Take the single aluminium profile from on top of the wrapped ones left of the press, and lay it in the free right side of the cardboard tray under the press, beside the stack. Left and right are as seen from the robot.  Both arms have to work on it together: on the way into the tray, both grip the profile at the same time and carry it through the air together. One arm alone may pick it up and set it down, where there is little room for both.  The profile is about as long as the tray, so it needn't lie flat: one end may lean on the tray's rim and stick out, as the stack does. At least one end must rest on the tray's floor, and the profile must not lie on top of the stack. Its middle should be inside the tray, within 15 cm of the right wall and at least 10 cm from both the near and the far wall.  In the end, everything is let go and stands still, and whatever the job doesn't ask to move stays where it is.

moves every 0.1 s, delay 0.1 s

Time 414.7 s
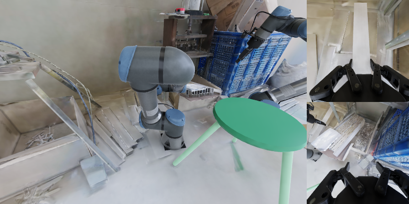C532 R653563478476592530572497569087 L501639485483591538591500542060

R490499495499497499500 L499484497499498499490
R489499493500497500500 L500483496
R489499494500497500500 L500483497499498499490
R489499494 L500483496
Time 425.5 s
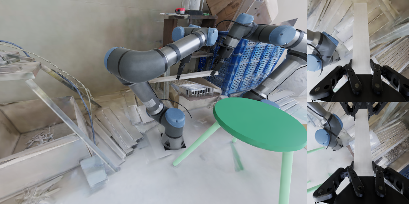C532 R600574451473596509531500595060 L550587468481598506532500595060

R515501504 L515500505
R516501504 L516500505
R517501505 L517501505
R516501504 L516501505
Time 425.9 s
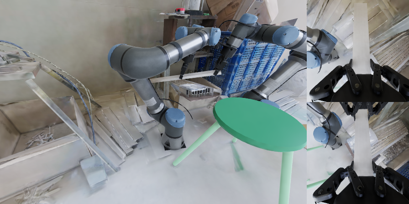C532 R605574452472596509531500595060 L555587470481598506532500595060

R516501504 L516501505
R516501504 L516500505
R516501505 L517501505
R515501504 L515501505
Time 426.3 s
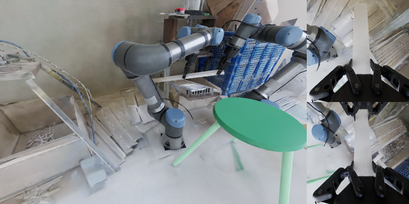C532 R610574454472596509531500595060 L561587471481598506532500595060

R515501504 L515501505
R515500504500501500490 L516500505
R516501504 L517500505
R516501504 L517500505
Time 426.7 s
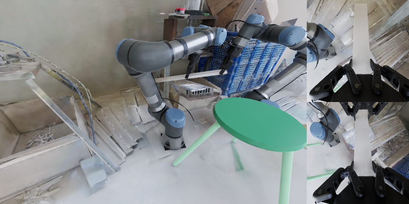C532 R616574455473596510532500595060 L566587473480598506532500595060

R516501505 L517501505
R517501505 L517501505
R516501505 L517501505
R515501505 L515500505
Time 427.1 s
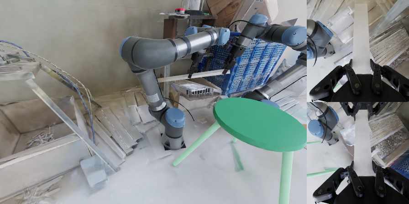C532 R622574457473596510532500595060 L573588475480598506532500595060

R515501505 L515500505500501499490
R516501504 L516500505
R517501504 L517501505
R516501504 L516501505
